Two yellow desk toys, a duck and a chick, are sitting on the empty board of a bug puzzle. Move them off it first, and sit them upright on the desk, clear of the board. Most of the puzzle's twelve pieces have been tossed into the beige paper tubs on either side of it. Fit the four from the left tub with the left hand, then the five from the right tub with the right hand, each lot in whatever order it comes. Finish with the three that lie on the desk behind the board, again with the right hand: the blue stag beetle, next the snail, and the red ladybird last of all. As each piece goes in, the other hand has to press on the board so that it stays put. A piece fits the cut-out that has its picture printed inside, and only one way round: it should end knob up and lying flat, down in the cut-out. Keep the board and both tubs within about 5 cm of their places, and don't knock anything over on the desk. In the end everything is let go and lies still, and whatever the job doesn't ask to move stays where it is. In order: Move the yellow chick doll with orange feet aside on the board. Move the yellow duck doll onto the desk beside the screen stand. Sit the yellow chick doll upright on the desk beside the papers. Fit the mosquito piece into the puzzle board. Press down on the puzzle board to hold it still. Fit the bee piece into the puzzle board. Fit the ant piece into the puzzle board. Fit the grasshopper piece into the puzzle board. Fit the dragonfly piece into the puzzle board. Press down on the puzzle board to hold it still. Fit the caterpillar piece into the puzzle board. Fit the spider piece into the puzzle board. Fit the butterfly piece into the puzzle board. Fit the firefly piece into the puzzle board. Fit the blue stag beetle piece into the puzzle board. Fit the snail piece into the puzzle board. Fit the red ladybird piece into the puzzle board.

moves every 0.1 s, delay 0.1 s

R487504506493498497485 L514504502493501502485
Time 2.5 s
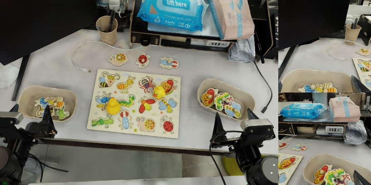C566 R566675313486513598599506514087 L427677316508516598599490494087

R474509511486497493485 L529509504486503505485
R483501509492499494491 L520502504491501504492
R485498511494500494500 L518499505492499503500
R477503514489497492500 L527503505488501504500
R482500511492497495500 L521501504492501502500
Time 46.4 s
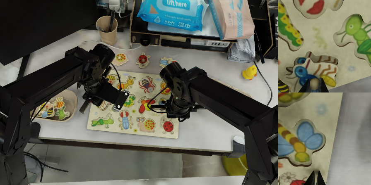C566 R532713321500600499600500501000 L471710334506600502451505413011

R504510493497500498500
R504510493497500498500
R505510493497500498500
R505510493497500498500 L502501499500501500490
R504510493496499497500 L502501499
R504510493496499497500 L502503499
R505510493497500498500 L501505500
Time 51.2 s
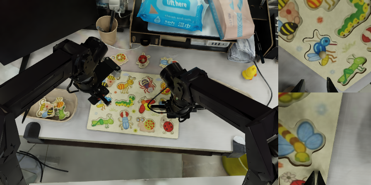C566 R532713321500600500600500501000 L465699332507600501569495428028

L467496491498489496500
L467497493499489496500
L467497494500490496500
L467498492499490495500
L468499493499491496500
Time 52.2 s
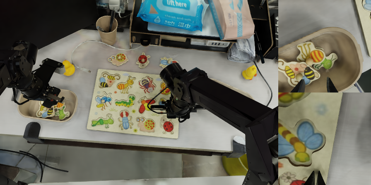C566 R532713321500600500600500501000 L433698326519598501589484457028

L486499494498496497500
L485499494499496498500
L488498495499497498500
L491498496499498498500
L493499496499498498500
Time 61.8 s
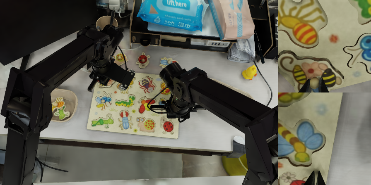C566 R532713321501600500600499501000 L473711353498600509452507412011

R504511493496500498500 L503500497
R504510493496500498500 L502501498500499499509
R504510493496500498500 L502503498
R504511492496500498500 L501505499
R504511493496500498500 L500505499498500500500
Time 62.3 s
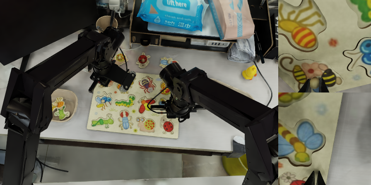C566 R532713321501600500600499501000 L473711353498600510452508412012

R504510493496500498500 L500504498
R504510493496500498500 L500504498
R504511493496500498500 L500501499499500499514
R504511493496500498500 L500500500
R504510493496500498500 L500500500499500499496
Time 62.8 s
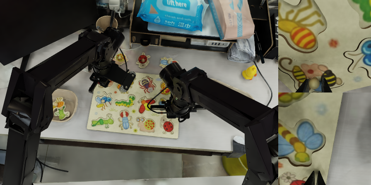C566 R532713321501600500600499501000 L473712353498600509452507412021

R504510493496500498500 L501499500499500499490
R504511493496500498500 L502499500500500499495
R504511493497500498500
R504510493497500498500
R504510493496500498500
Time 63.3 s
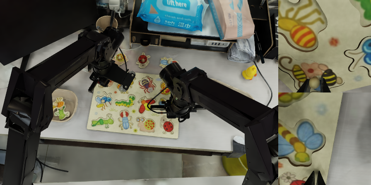C566 R532713321501600500600499501000 L473712354498600509452507412015

R504511493496500498500
R504511493496500498500
R504510493496500498500
R504510493496500498500
R504511493496500498500
R504511493496500498500
R504510493496500498500
R504510493496500498500 L500497500500500500514
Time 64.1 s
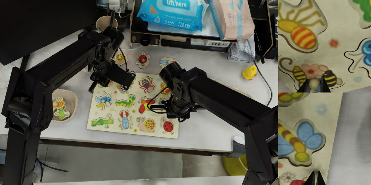C566 R532713321501600500600499501000 L473712353499600509452507412015

R504511493496500498500 L500495500500500500514
R504511493497500499500 L499480500500500500507
R504510493497500499500 L499467500
R504510493496500498500 L499464499
R504511492496500498500 L486476490498505498500
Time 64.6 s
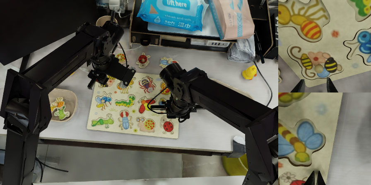C566 R532713321501600500600499501000 L474704354499600510452508413028

R504511493496500498500 L473487482496509496500
R504510493496500498500 L469491483496511496500
R503508494497500499500 L470492485497512495500
R503506495 L471494483497513494500
R502505496498500499500 L472494484498512493500
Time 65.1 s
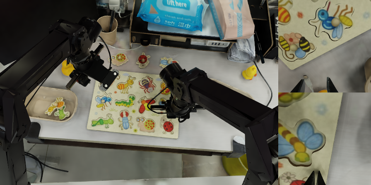C566 R532713321501600500600499501000 L462698347506600504442507419028

R501503498499500500500 L471495484499513493500
R500501499 L471497482498514493500
R500499500500500501500 L473498484498513494500
L472500482498513493500
L472502481498513493500
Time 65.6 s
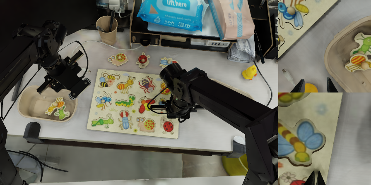C566 R532713321500600500600500501000 L447696340517598499429512430028

L473502482498512493500
L484502488499508496500
L489502489499507496500
L489502490499507496500
L486502490499506496500
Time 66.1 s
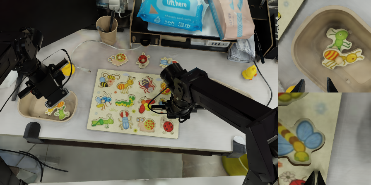C566 R532713321500600500600500501000 L437697334525597495421517441028

L489501491499505497500
L492501492499504497500
L493501492499504497500
L494501492498503497500
L494501493498503498500
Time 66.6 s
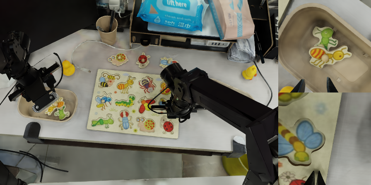C566 R532713321500600500600500501000 L432697332529596494419521446028

L494501493498503498500
L495501493498502498500
L498502494
L500501496
L501501497
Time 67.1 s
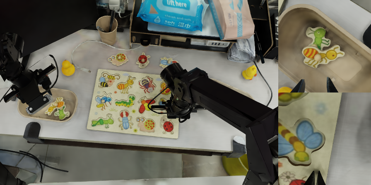C566 R532713321500600500600500501000 L430697331530595493417522448028

L501501497
L500501497
L500501497
hold
hold
hold
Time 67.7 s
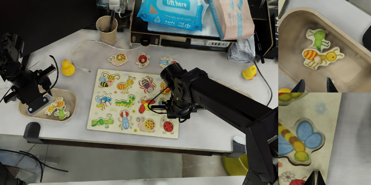C566 R532713321500600500600500501000 L430697330531595492417522448028

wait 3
L504514499
L508528499
L507525502
L506519505
L506518504
L504514502
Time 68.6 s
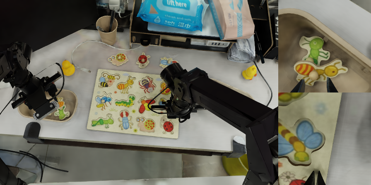C566 R532713321500600500600500501000 L433707328531595490417521448028

L502506503
L501501504
L501501503
L501500502500500500492
L500500502500500500492
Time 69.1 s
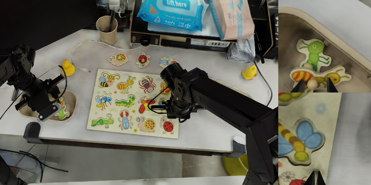C566 R532713321500600500600500501000 L433710329531595491417522448027

L500499502500500500476
L500498501500500500480
L500498501501500500490
L500499501500500500490
L497494496500500500490
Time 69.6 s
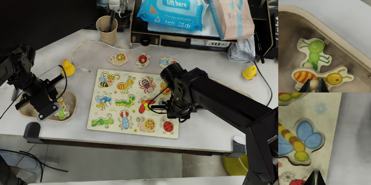C566 R532713321500600500600500501000 L433710329531595490417522448011

L494490492
L492480490
L492473491
L496464495
L498460497
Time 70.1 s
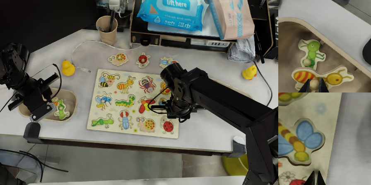C566 R532713321500600500600500501000 L431702326531595491418522448011

L499474497
L500490496
L500499498
hold
hold
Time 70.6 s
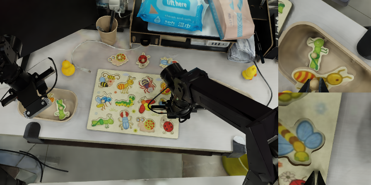C566 R532713321500600500600500501000 L431694326531595490418522448011

L499499500493478503490
L499499500486456505490
L499499500481442506490
L499499500480438506490
L499499500480438506490
L499499501480437506490
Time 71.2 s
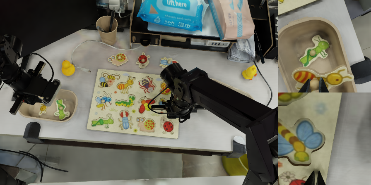C566 R532713321500600500600500501000 L431694326531595490472499404011

L499499501479437506490
L499499501479437506490
L499500501480438506490
L499500501480437506490
L499500501480437506490
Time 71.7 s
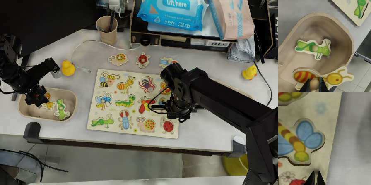C566 R532713321500600500600500501000 L431693326531595489563471428011

L499501501480437506490
L513501507487454507490
L527500513493471508490
L526500515498485507490
L524501516499486508490
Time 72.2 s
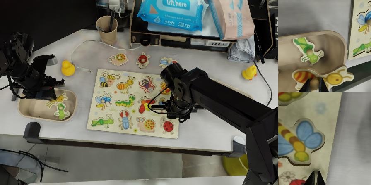C566 R532713321500600500600500501000 L438693327528595489595471492011

L526501516499485510490
L525501515500487508490
L524502515500486508490
L526503517500484509490
L524502515501487508490
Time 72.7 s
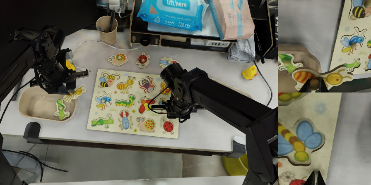C566 R532713321500600500600500501000 L451694333519598490598482511011

L524503515502486508490
L526505517502485509490
L525505515501487507490
L524506514501486507490
L526508516502485508490
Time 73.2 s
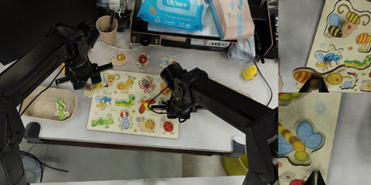C566 R532713321500600500600500501000 L466696338511599493595492529011

L523508514502487508490
L524509513502487508490
L525509516503485509490
L523509514503487508490
R500502498499500499500 L521510511503488507490
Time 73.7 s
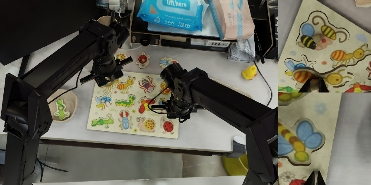C566 R532713321500600500600500501000 L480700344501600496588501547011

R501504497 L517509511503489507490
R501505497498500499500 L515509511503490506490
R501505496 L511507509503492505490
R502506496 L505504507503494504490
R502507496498500498500 L501505505502496503490
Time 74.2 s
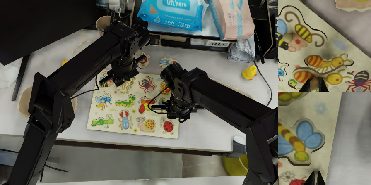C566 R532713321500600500600500501000 L489705347495600498581505559011

R503508495497500498500 L500507505502498503490
R503508494497500498500 L500508505502498503490
R503509494497500498500 L500508505502499502490
R503510493497500498500 L500507505503499502490
R504510493496500497500 L500507505503499502490
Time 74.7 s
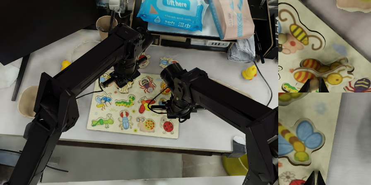C566 R532713321500600500600500501000 L490708347493600497579507561011

R504511492496500497500 L500507505503499502490
R504510493496500498500 L499504505502499502490
R504510493497500498500 L499502505
R504510492496500498500 L498500504
R504510493496500498500 L498499503
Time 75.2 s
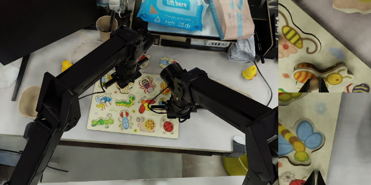C566 R532713321500600500600500502000 L491710348493600498578507562011

R504510493496500498500 L497499503
R504510493497500497500 L497500503
R504510493497500497500 L498500503
R504510493496500498500 L499499502
R504510493496500498500
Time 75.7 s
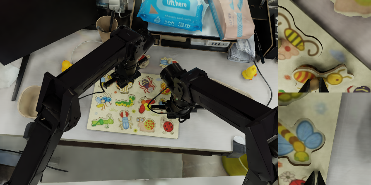C566 R532713321500600500600500502000 L490710349492600499578507562011

R504510493496500498500
R504511493497500498500
R504511493497500498500
R504510493496500497500
R504510493496500497500
R504510492496500498500
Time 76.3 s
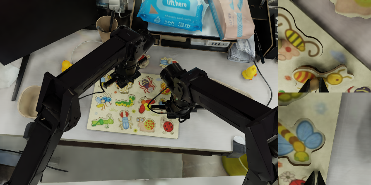C566 R532713321501600500600500502000 L490710349491600499578508562011

R504510492497500498500
R504511493497500498500
R504510493496500498500
R504510492496500498500
R504510493496500498500 L501501499
R504510493497500497500 L501503498500501500490
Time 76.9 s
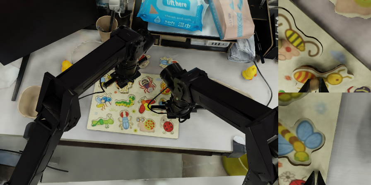C566 R532713321500600500600500502000 L490710349491600499578507562011

R504510493497500497500 L503503497
R504511493496500498500 L506501497
R504510493496500498500 L505500498
R504510493496500498500 L503500499
R504510493496500498500 L502502499500500499509
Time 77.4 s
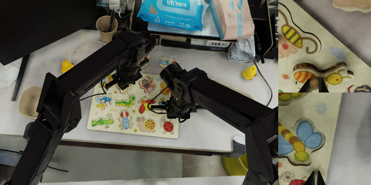C566 R532713321501600500600499502000 L491711348491600500579507561011

R504510493496500498500 L502504499
R504510493497500498500 L501505500
R504510493497500498500 L500505500
R504510493496500498500 L500505499
R504510493496500498500 L501504499
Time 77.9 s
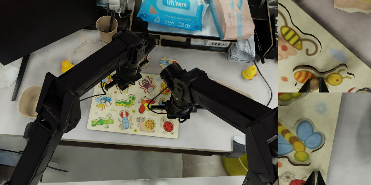C566 R532713321500600500600500502000 L490712348491600500578507562012

R504510493496500498500 L501502500498500499514
R504510493496500498500 L500500500
R504510493496500498500 L499501500499500500496
R504510493497500498500 L499503498499500500490
R504510493497500498500 L500503498499501500495
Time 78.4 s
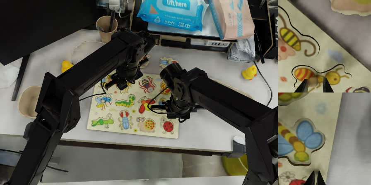C566 R532713321500600500600500502000 L490711348492600500578506562018

R504511493496500498500 L500502499
R504511493496500497500
R504510493496500497500
R504510493496501498500
R504510493497501498500
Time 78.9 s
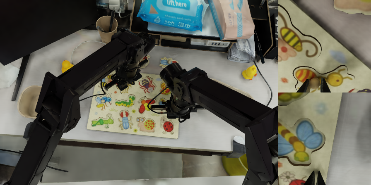C566 R532713321501600499600499502000 L490712348492600500579507562015

R504510493497500498500
R504511493497500498500
R504510492496500498500
R504510493496500498500
R504511493496500498500
R504510493497500498500 L500497500500500500514
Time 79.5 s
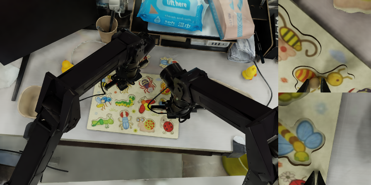C566 R532713321500600500600500502000 L490712348492600500579507561015

R504510493496500498500 L500495500500500500514
R504510493496500497500 L500480500500500500507
R504510493496500497500 L499467499
R504510493497500498500 L499465498
R504510493497500498500 L498480497498523501500
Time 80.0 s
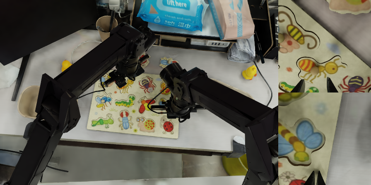C566 R532713321501600499600499502000 L491704349493600501579505561028

R504510493496500498500 L498494496496547502500
R503507495497501498500 L485500491496545501500
R502504497499501499500 L473498486498532499500
R502504497 L478495493501517498500
R501502499499500500500 L479496496503515497500
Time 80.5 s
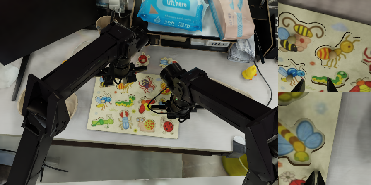C566 R532713321500600500600500502000 L484701344492600498598508516028

R500499500500500500500 L474499490502517498500
R499499501 L478498492501514498500
L478497494502514497500
L474499489502517497500
R498500502 L479498492501514498500
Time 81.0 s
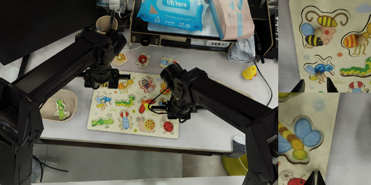C566 R533713320501600499600499502000 L471700339495600501600505494028

R498500502 L479497494502515498500
R498500502 L474499489502517498500
R499500502 L478498491501514498500
R499500502 L478498493502514498500
R499500502 L474499489502517498500
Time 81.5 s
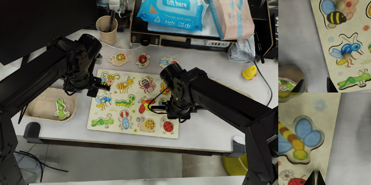C566 R532713320501600499600499502000 L459699334498600503596502472028

L479499491501514498500
L479499493502514498500
L480499491502515498500
L478498491502514499500
L488499497501510499500
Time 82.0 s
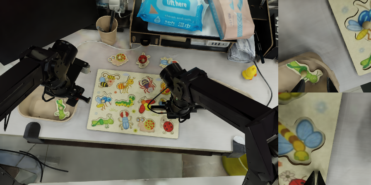C566 R532713320501600499600499502000 L447698329501600505588501452028

L492500497501508498500
L491500496501507498500
L490500496501507499500
L492500497501506499500
L494500497500505499500
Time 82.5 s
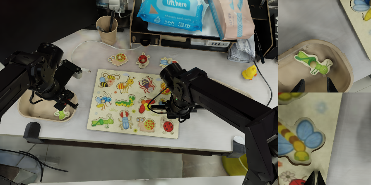C566 R532713320501600499600499502000 L441697327503600506582501442028

L495500498500505499500
L495500498500505499500
L495500497500504498500
L496500497500504498500
hold
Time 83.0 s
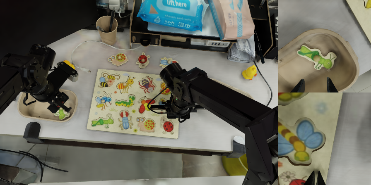C566 R532713321501600499600499502000 L437697325504600506578501437028

hold
L502501501
L502501501
hold
hold
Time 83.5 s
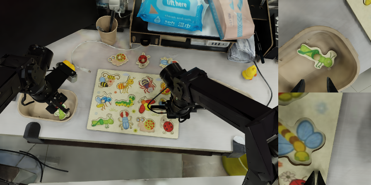C566 R532713321501600499600499502000 L437697325505600506576500436028

hold
hold
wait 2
L500514501
L501529502
L500535502
